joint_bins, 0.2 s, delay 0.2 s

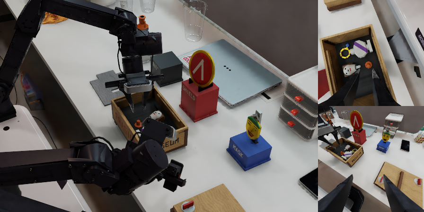R joints -29 36 40 -48 -44 -34, 222 -282 199, 77 37 -53, 43 -90 -1, 68. L joints -33 118 101 -64 28 76, 321 -3 105, -17 -47 -87, -93 37 -2, 30. Camera -118 -784 890, 41 63 -66, 84 -55 0

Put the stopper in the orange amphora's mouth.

128 128 128 128 128 128 201 128 128 128 128 128 128 85
